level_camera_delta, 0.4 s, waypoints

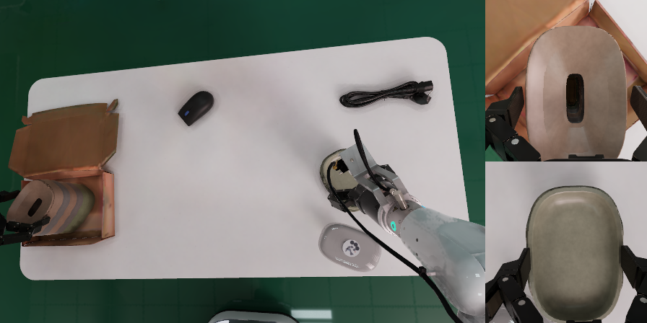R 120 796 68, -18 93 33, 87 0 49, 87. L -622 741 7, 26 90 35, 81 0 -59, 102. Camera 894, -15 98 14, 99 16 0

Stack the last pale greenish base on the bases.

R503503502500500500516 L498469504501499500501
